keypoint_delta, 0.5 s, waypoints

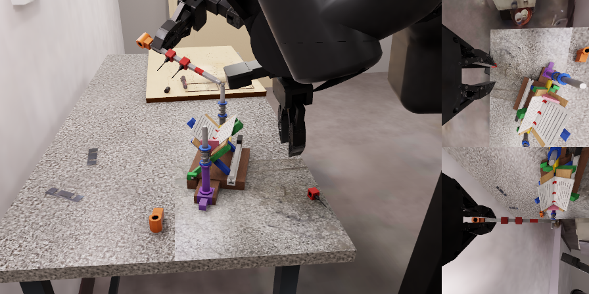R -148 207 878, -57 48 -67, -3 -82 -57, 10. L 151 373 683, 10 99 13, -18 -11 98, 45. Camera 499, 0 48 88, 100 0 0

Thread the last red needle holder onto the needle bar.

R500500500500492494500508506 L528559483524501492546487488
